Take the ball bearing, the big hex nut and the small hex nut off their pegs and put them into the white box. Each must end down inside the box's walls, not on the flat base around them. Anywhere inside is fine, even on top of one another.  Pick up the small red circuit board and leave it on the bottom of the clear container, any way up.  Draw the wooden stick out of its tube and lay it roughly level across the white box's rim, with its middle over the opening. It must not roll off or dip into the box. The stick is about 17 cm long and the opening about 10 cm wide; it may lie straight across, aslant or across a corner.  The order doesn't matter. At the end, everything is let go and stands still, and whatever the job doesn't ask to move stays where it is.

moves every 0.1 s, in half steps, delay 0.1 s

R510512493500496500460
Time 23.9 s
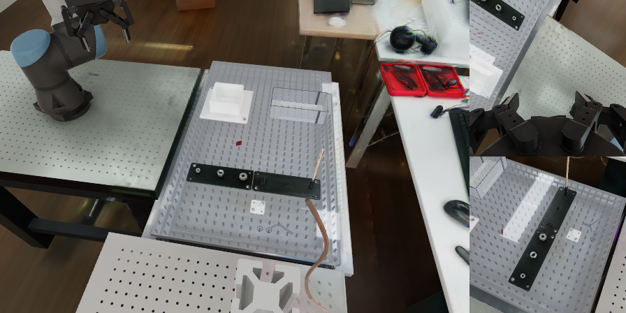C552 R424603418499600502408499462085

R520522485500494500460
R547554465500482500460
R571586447500470500490
R596616428500454500460
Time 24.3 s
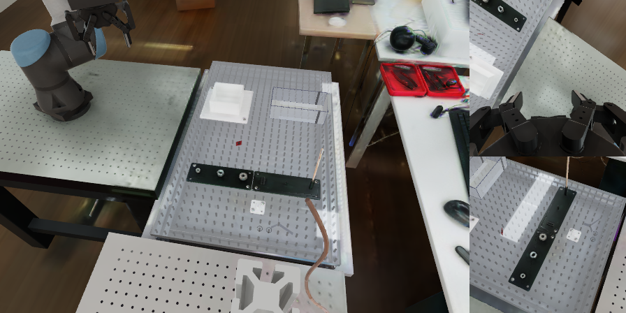C552 R427607415499600501409500458060

R612640416500440500473
R623654407500428500488
R629662403500418500489
R632666401500410500500
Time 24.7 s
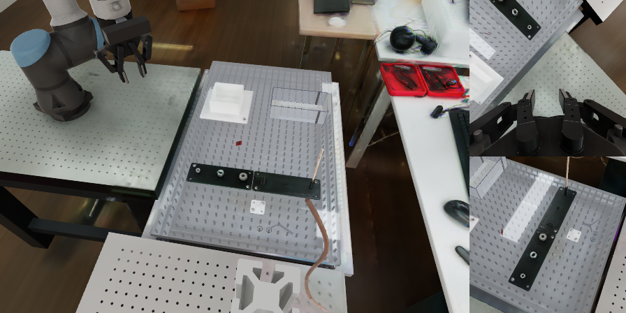C552 R441622404499600500423500436034

R634668402500406500500
R635666400500406500500
R636666398500406500500
R625670406500410500500
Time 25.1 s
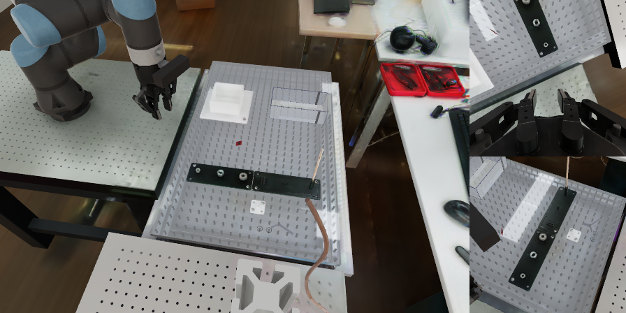C552 R458642392500600500453500412034

R616674413500416500500
R591674432500428500500
R571670447500438500500
R547650467500454500500
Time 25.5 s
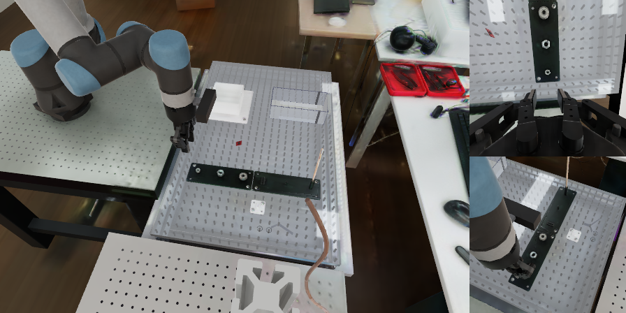C552 R471662382500600500485500401034

R529632480500464500500
R516606490500476500500
R508586497502486501500
R502568501502492501500
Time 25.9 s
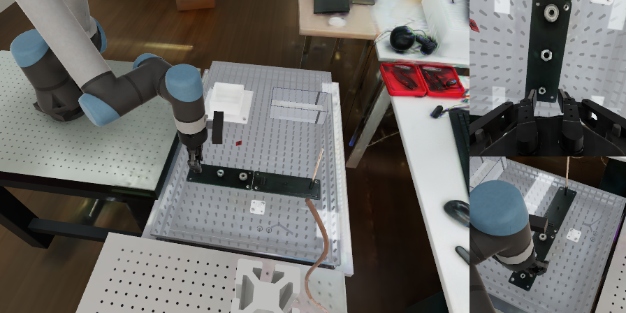C552 R475676379500600499499499400034

R500558504
R497542505
R497530505
R497520505
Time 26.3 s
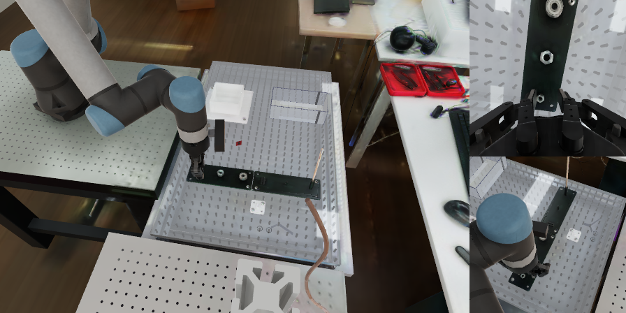C552 R475682379500600499500499400034

R496514505
R495512506
R495510506
R495508506
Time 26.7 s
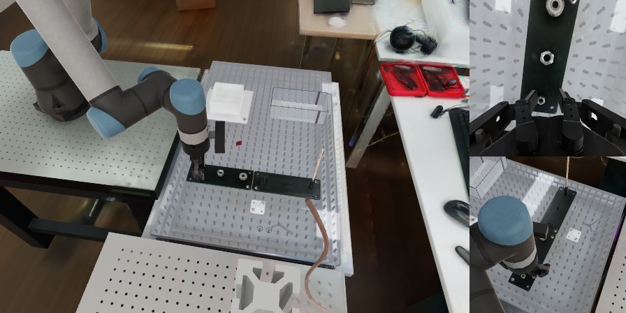C552 R475683379500600500500500400034

R496506505
R496504503
hold
hold
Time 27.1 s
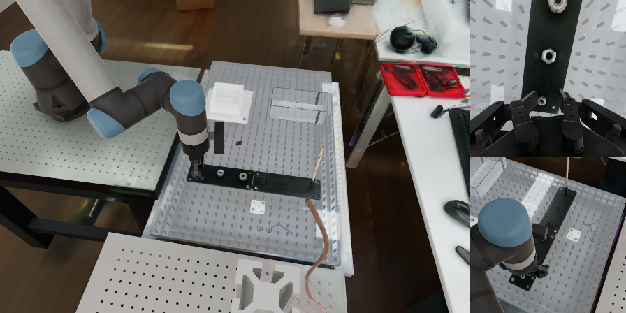C552 R475684379500600500500500400034

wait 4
R498498504500496500500
R494498508500492500500
R490498511500488500500
R489496515500486500500
R492496512498488499500
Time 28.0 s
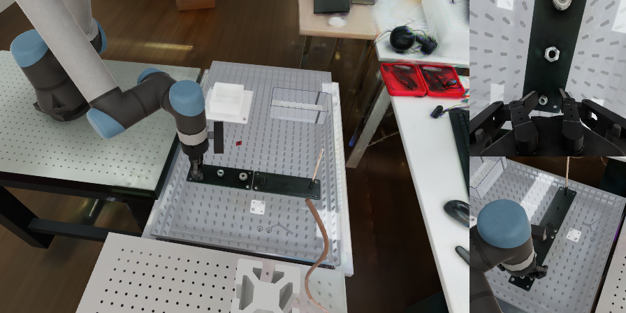C552 R474684381499600501504501400034

R497494507498492499500
R498494504
R500494500
R501494498
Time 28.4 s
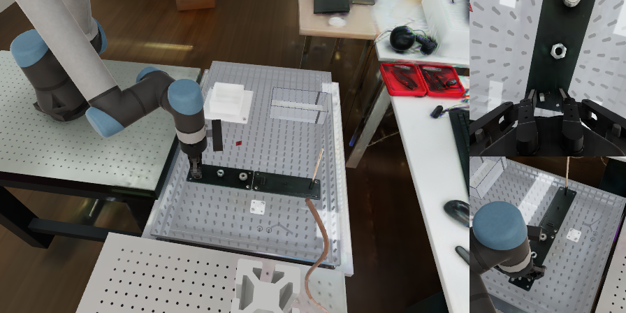C552 R473684382499600501507501400034

R503494499
R503494499
R503494499
hold
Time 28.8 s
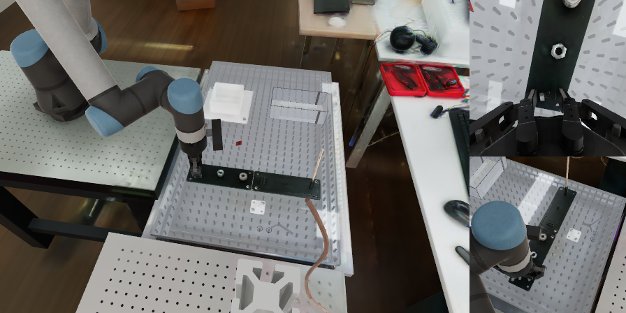C552 R473684382500600500507500400034

hold
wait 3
R500492500
R500482500
R500476500500518500500
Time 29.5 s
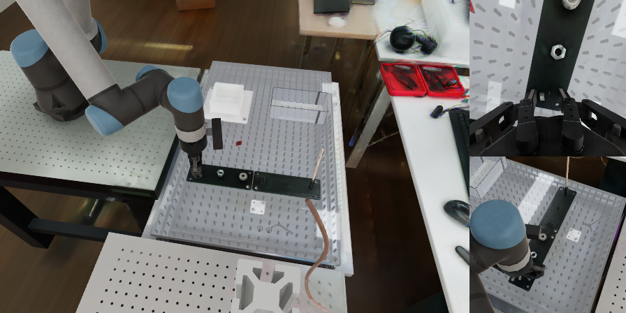C552 R473683382500600500507500400034

R500472500500534500500
R499472502500562500500
R498474504500584500500
R496480509500606500500
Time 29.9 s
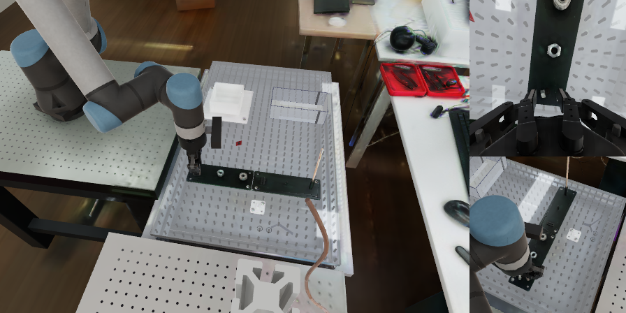C552 R473680382500600500490500400034

R494484513500620500500
R492492516500628500500
R492500518500632500500
R492508516500628500500
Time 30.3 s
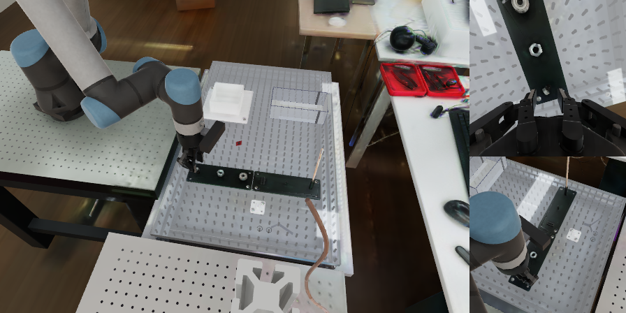C552 R472678383500600500444500417034

R493514514500622500500
R495520511500600500500
R497524507500578500500
R497532505500552500500
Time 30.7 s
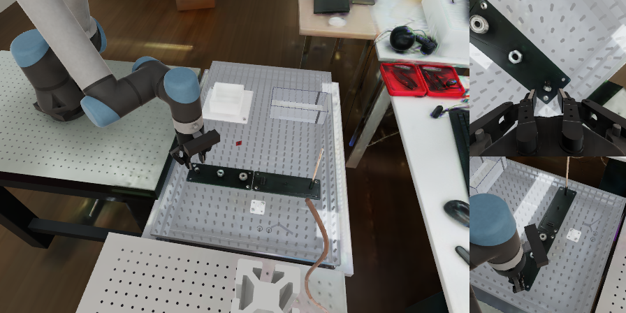C552 R471679385500600500412500453034

R498538504500530500500
R498538504500516500500
R499534502500508500500
R499526502
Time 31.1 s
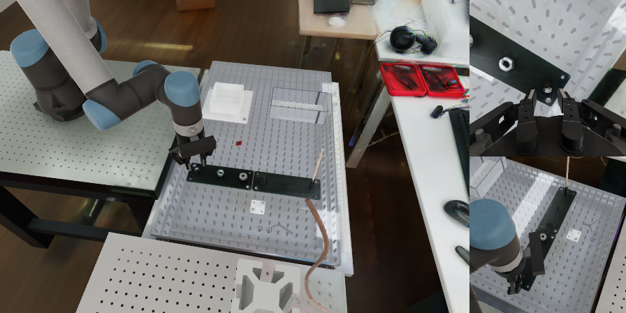C552 R471683385500600499407500464034

R498520504
R496514503
R496512503
R496510503
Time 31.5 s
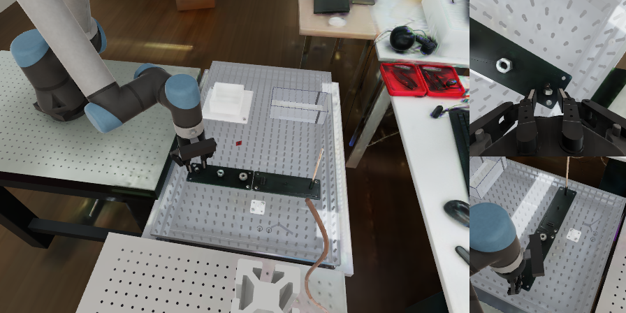C552 R472684385500600499406500465034

R496508503
R497508501
R497506501
hold
